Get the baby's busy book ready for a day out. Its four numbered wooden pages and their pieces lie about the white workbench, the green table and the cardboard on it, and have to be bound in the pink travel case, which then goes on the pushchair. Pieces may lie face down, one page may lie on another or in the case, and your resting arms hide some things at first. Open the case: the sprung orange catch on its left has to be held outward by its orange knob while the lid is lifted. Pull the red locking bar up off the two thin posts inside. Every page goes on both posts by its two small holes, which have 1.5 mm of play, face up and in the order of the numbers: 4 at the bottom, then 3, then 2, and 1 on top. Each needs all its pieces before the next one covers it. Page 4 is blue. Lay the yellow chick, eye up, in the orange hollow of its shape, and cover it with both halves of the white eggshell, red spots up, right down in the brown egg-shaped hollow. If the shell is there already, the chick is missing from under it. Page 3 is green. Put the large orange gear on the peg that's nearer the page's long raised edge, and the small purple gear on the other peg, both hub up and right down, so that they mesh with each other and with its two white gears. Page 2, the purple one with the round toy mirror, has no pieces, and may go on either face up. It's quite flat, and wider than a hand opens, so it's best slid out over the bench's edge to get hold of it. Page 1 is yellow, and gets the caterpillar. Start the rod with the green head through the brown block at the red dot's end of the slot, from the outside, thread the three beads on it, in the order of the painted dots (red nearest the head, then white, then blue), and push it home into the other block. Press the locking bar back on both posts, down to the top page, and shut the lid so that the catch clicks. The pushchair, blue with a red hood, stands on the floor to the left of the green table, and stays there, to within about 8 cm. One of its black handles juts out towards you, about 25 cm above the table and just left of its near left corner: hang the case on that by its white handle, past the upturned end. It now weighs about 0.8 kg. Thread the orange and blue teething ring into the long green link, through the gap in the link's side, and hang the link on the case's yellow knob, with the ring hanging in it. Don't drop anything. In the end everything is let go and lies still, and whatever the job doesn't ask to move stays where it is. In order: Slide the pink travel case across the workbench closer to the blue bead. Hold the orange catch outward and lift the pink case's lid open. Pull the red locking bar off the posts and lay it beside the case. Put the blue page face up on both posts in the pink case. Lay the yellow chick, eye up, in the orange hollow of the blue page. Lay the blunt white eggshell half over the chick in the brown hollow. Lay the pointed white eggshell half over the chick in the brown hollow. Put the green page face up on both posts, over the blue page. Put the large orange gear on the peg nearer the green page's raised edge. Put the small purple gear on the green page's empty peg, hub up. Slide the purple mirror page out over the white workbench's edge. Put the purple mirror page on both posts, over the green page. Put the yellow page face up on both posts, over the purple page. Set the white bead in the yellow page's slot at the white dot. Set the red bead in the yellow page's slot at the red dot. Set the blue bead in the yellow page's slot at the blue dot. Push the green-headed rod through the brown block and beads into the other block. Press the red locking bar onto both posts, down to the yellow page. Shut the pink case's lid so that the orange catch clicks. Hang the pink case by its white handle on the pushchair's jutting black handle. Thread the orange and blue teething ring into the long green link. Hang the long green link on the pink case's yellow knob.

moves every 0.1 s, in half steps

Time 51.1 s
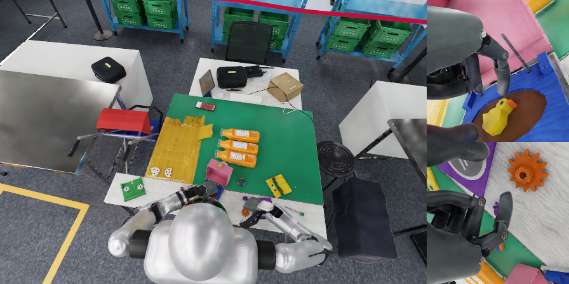C557 R559822336499600501417498556036e618760279 L502828370503596528403509476037e428772320

L498466504
L498488506
L496500504
L498500504
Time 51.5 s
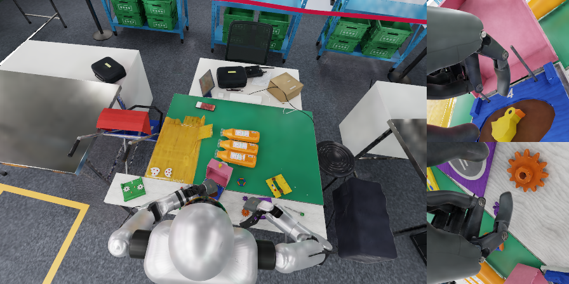C557 R559822336499600501417498556036e618760279 L502825371503596528403510476037e426772320

hold
L500498502
L500498502
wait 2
L498512504502500498480
